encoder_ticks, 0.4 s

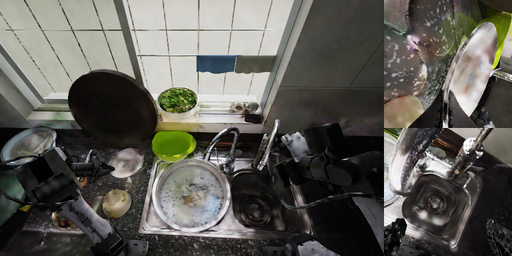R joints 18 59 83 -82 7 -11, 207 -258 310, 54 6 -84, 40 -90 20, 94. L joints 45 109 70 -68 50 19, 288 411 100, 39 -69 -61, 35 -50 79, 7. Camera -110 24 832, 67 4 -74, 4 -100 -2
2258,2714,2995,1120,2125,1923,94,2558,3286,2839,1275,2618,2263,7

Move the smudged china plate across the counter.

2480,2650,2937,1117,2239,1979,55,2557,3169,2786,1138,2724,2371,0
